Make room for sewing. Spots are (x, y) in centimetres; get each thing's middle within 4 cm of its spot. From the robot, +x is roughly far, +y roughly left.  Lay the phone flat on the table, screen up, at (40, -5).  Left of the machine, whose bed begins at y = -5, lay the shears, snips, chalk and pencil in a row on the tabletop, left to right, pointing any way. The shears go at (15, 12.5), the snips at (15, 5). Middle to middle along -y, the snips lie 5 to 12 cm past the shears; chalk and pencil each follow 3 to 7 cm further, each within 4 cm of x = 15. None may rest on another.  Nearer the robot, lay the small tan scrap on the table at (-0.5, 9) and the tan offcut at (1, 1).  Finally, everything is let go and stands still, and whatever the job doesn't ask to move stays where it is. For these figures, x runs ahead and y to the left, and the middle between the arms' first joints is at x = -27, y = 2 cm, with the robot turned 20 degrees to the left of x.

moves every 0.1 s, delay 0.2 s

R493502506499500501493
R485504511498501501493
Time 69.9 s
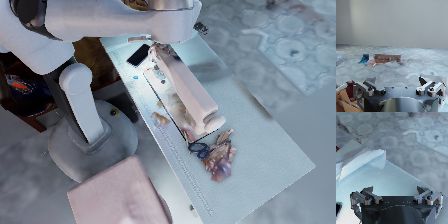C562 R534688459522583552591502458102e502576346 L427688548571529563566501425102e308679437

R468512516495501503495
R453519516492502505500
R441525515489502506500
R436528514488502507500
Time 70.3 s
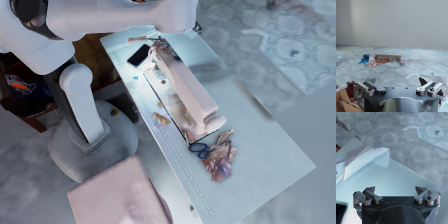C562 R526691463521586547589502455096e504575354 L427688548571529563566501425102e308679437

R434531510488502507500
R435532507489503507500e500503560
R435534502489503507500e498509557
R436534499489503506500
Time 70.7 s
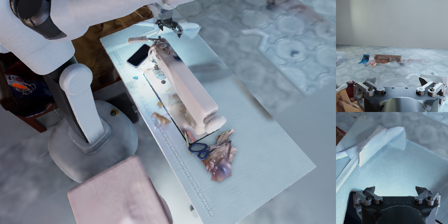C562 R502702468515594531586503449096e506574376 L427688548571529563566501425102e308679437

R438534496489503505500
R442533495490503505500
R452531495492503504500e498536528
R460529496494503504500e499540520
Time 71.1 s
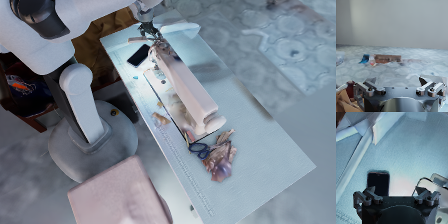C562 R478715467508598515582502443096e504580396 L427688548571529563566501425102e308679437

R469528498496503504500
R480526499497502502500
R491521499
R495517500e500521502
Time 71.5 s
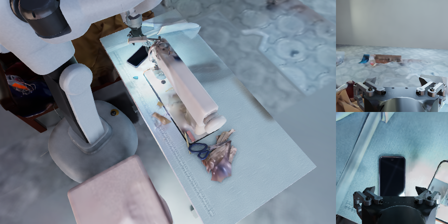C562 R463726466504600508580501440096e503592405 L427688548571529563566501425102e308679437

R499509501e501515498
R499504499
hold
hold
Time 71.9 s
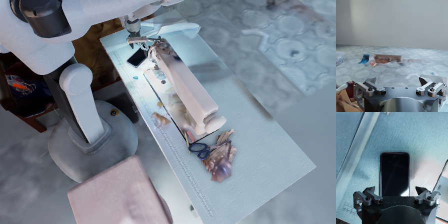C562 R461732465504600506580501439096e503598407 L427688548571529563566501425102e308679437

hold
R500503501
R500506501499501500500
R499506501
R499506501
R499507500
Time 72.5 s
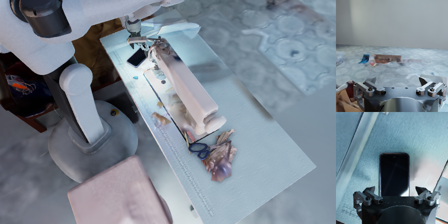C562 R462733466504600506579500439096e502599407 L427688548571529563566501425102e308679437

R499506500
R500507500e500508499
R501508500e500508499
R500507500
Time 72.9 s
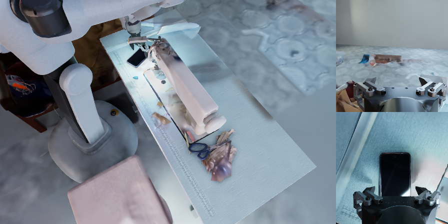C562 R462735466504600506579500439096e502601408 L427688548571529563566501425102e308679437

R500506500
R500507500
R499506500
R500507500
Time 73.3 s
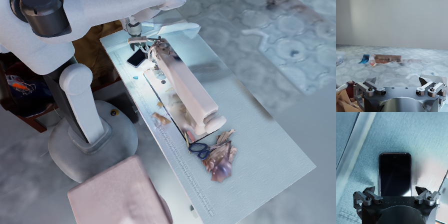C562 R462737466504600506579500439096e502603408 L427688548571529563566501425102e308679437

R500508500
R500507499
R500500500
hold
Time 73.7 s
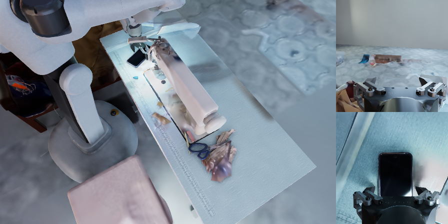C562 R462740467504600506579500439096e501604409 L427688548571529563566501425102e308679437

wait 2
R500496500500500500486
R500493500500500500486
R499495500500500500460
R499497500500500500460
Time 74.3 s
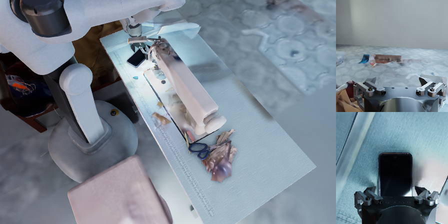C562 R462739466504600505579500439089e501604409 L427688548571529563566501425102e308679437

R499499500500500500460
R499499501500500500460
R500499501500500500460
hold
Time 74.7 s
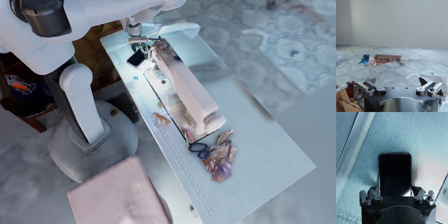C562 R462738466504600505579500439079e502603409 L427688548571529563566501425102e308679437

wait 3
R501490500
R503481500500498500490
R514475504501492500490
R525474506502487500490
R542482510503482499490
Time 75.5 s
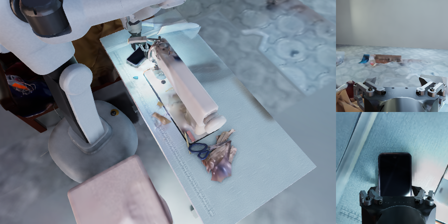C562 R463734466504600505581500441079e502600407 L427688548571529563566501425102e308679437

R551490511503478498490
R559496510503478497490
R560498509502477498490e498478501
R562500506501478498490e494476510
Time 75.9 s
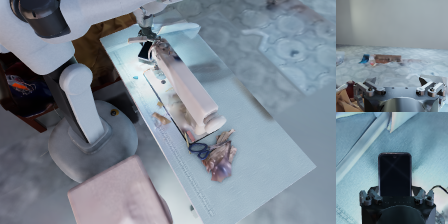C562 R478727471502599510595502468079e504592402 L427688548571529563566501425102e308679437

R567499505500477496490
R567500503499478497490
R565501502498478498490e489492524
R563501502498479498490e486495530
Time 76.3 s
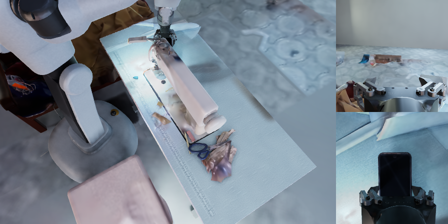C562 R500727474499599512600501503079e503586404 L427688548571529563566501425102e308679437

R563500500497480496490
R555506500497484497490
R545513498497486499490
R532521498498490499490
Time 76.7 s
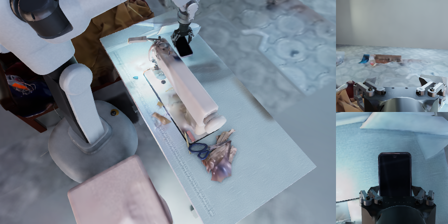C562 R522727475497600509594500533079e499586413 L427688548571529563566501425102e308679437

R524524499499494498490
R511522498499496499490
R505517498
R503509498
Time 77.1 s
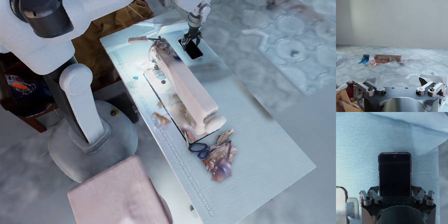C562 R532734475496600506589500546079e497596418 L427688548571529563566501425102e308679437

R501504498
R501501498
R501501499
R501501499
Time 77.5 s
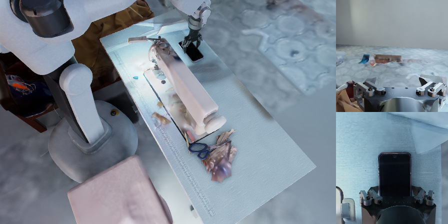C562 R533737475497600506589500546079e496600419 L427688548571529563566501425102e308679437

R501501498
R501501498
R500501498
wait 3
R500500500500500500516
R500500500500500500516
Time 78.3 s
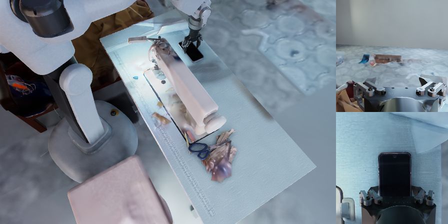C562 R533737474497600506588500547079e496600419 L427688548571529563566501425102e308679437

R500500500500500500514
R500500500500500500505
hold
hold
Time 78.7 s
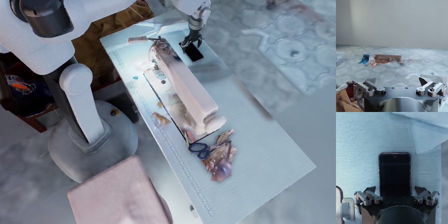C562 R533737474497600506588500547093e496599419 L427688548571529563566501425102e308679437

hold
R498491499
R496483499
R480473498501497500500
R464469496501494500500
R443472493501492500500
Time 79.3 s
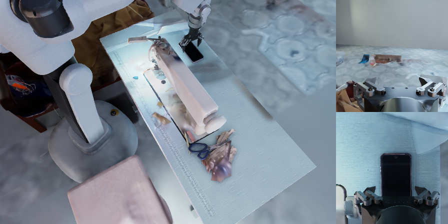C562 R532733474497600506588500547094e497594418 L427688548571529563566501425102e308679437

R434478492501491500500
R426484489500490500500
R427486490501490500500
R425488490501489500460e494477496
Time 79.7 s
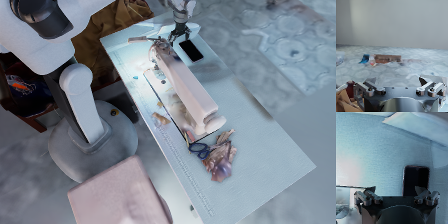C562 R512723472499600508583497556094e497577414 L427688548571529563566501425102e308679437

R426488489501489500460
R426489488501489500460
R427489487501489499471
R427490484501488499483
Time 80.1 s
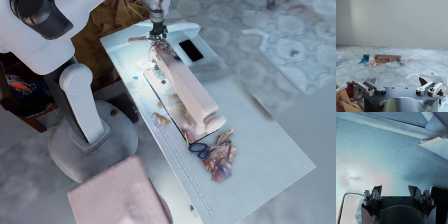C562 R485719468500599510574493567059e494568413 L427688548571529563566501425102e308679437

R428491481502488499492
R432493474502487499500
R433495468502486499500e485495519
R445499458503485499500e488499517
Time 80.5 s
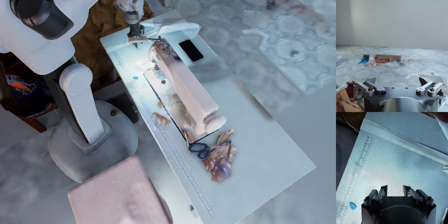C562 R459715463501599514562489577036e491565416 L427688548571529563566501425102e308679437

R455503449503483499500
R478509441502483499500
R492513439502484499500
R517516445500485499500
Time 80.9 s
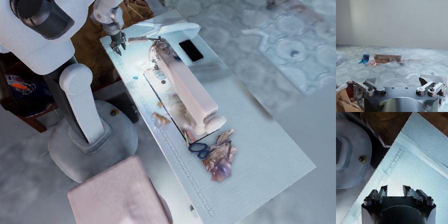C562 R440715449500598521543481588036e487565421 L427688548571529563566501425102e308679437

R529517451499485499500
R541517467499488498500e512501482
R540517479498489498500e514502481
R534520492499493498500
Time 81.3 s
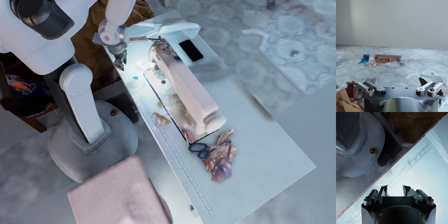C562 R445721430496597523521479595036e489567420 L427688548571529563566501425102e308679437

R525522498500496499500
R512520499
R507516500e510517493
R502508501e509510491
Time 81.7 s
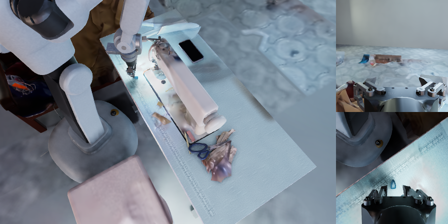C562 R456728426495597522511479597036e493570416 L427688548571529563566501425102e308679437

R501503501
hold
hold
hold
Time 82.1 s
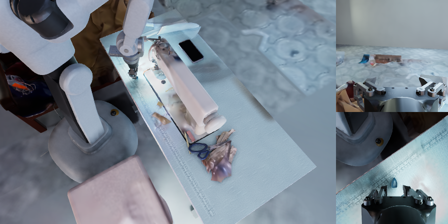C562 R457731426495598521511479597036e495574414 L427688548571529563566501425102e308679437

R500504500499499499495
R500507500499498500495
R500508501
R501508501e506510494
R500505500e507508492
R499505501
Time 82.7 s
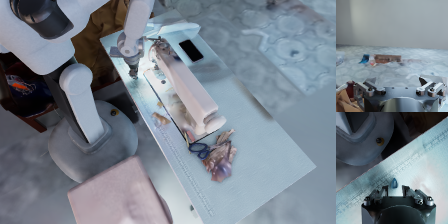C562 R458734426495598521509480598032e495576415 L427688548571529563566501425102e308679437

R499506502
R499505501
R500504501501500499486
R500505501501500499486
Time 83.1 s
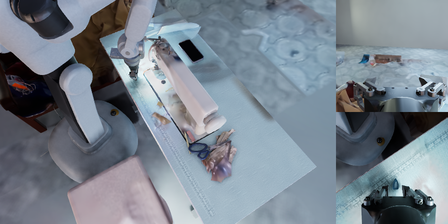C562 R457736426494598520510480598032e497579414 L427688548571529563566501425102e308679437

R499504500500500500490
R500502501
hold
hold
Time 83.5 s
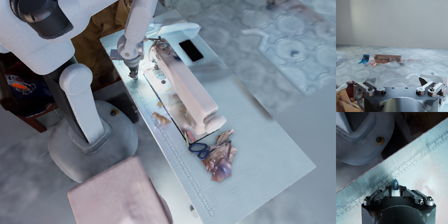C562 R457737426495598521509479597018e497581414 L427688548571529563566501425102e308679437

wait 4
R500501501500500500482
R500501501500500500482
R500501501500500500485
R500501501500500500485
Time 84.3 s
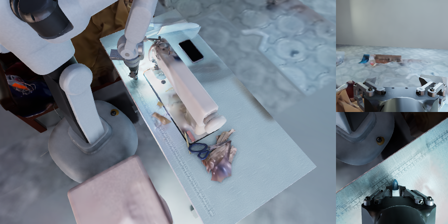C562 R457737426495598521509479597015e497580414 L427688548571529563566501425102e308679437

R500501501500500500485
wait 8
R499492501
R498483500
R488469504503500499490
R479463506505501499490
R461463519506500500490
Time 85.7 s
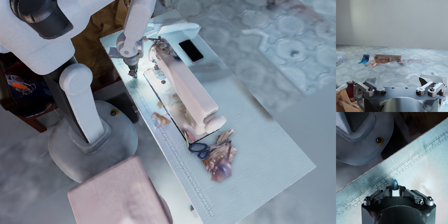C562 R457733427496597522509479597015e497577414 L427688548571529563566501425102e308679437

R452467531507499499490
R455472546504496500490
R462476551499494501490e471478532
R488482559498491500490e468467526
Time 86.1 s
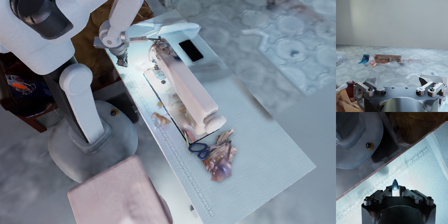C562 R443720436498596529509472595015e494571414 L427688548571529563566501425102e308679437

R506488558497489499490
R532500551496488498490
R544509546496486499490e500500500
R557520532496487498490e514516494
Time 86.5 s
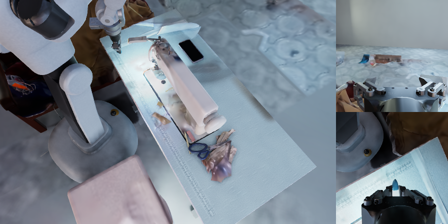C562 R438715455493597522496478597015e485563423 L427688548571529563566501425102e308679437

R556525525497489499490
R547530514497492500490
R540531512498493499490e517533496
R525531506499495500490e519537493
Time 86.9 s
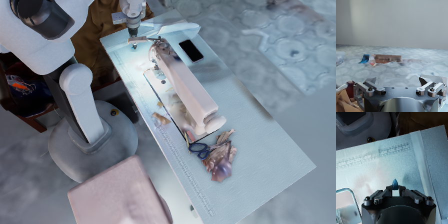C562 R457722466489598515477483596015e487567423 L427688548571529563566501425102e308679437

R513529506
R505522503500500501490
R502516501
R500508501e507513494
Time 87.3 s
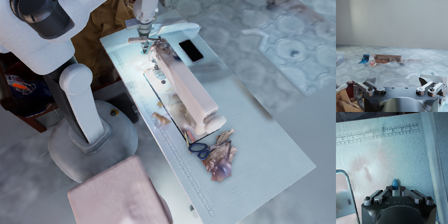C562 R466734469488598513471484594015e492579422 L427688548571529563566501425102e308679437

R500503500e507509492
hold
hold
hold
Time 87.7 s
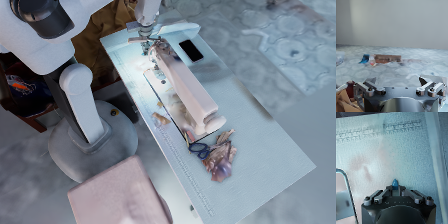C562 R467737469488599513471485594015e494583421 L427688548571529563566501425102e308679437

hold
R499500500500499500516
R499500500500499500516
R499500500500500500513
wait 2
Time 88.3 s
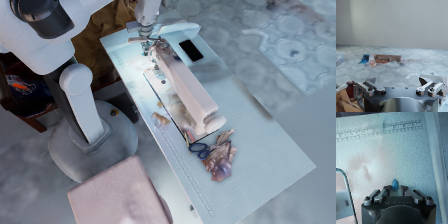C562 R467737469488599513471484594028e494583421 L427688548571529563566501425102e308679437

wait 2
R498491498
R497482497499500499500
R486471491498499497500
R474464485497497496500e499475491
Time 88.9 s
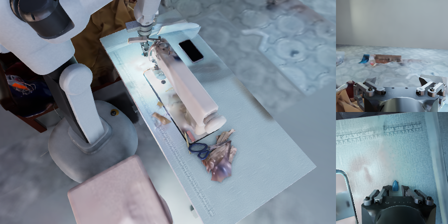C562 R466735468489599512471485594029e493581421 L427688548571529563566501425102e308679437

R456467472494495496500e496480496
R448472467494495495500
R447479456493494495500
R454482449493493495500
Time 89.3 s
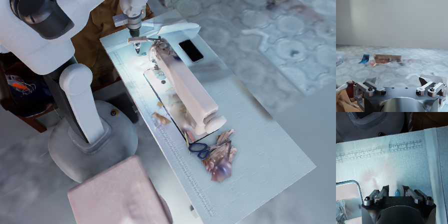C562 R455723460495600506467493594029e492573419 L427688548571529563566501425102e308679437

R471489441494494495514e502502498
R484494437496495496514e510507490
R502501433496497499510
R518504433496497499500
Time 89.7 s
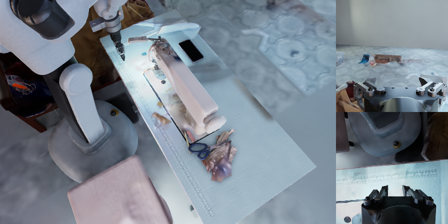C562 R441717441504600498460503592037e489570422 L427688548571529563566501425102e308679437

R535506437498499498500
R539507441
R544508442499501497500
R546507445500502496500
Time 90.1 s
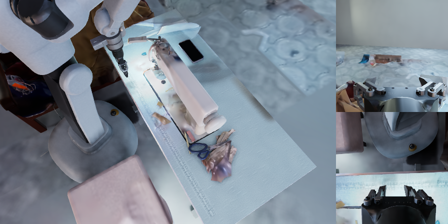C562 R449719416505600496456506590043e494569414 L427688548571529563566501425102e308679437

R547506446501502496500
R548505445501503495500
R548504445501503494500e506496477
R549503446502503494500e507498476
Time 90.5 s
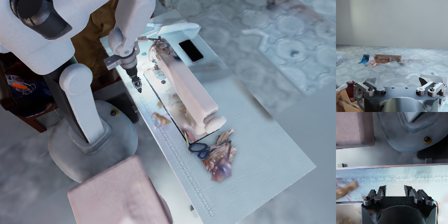C562 R466723396510599498457506590043e499567402 L427688548571529563566501425102e308679437

R551502446503503493500
R551501446504503492500
R550500446504503492500
R550500446504503491500
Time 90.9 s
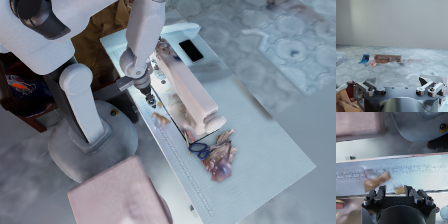C562 R485724375518598502460505592043e502567391 L427688548571529563566501425102e308679437

R553498447505503490500
R552497448505502491500e503502448
R555497450505502491500e500501446
R557496453506503490500
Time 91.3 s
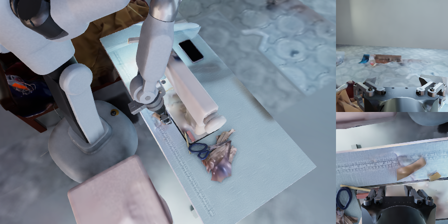C562 R504724355529595509463502593043e504569376 L427688548571529563566501425102e308679437

R555497457506503490500
R553498459505502491500
R548500466505502493500
R544502471504502493500e493509463
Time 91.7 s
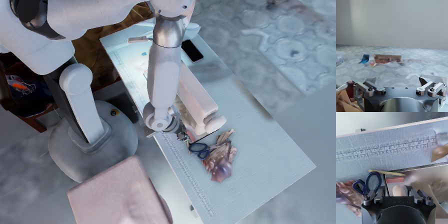C562 R524723338540590516467498594043e504571358 L427688548571529563566501425102e308679437

R536506481503501495500e493510467
R530508487502501496500
R522508495502500497500
R514509499
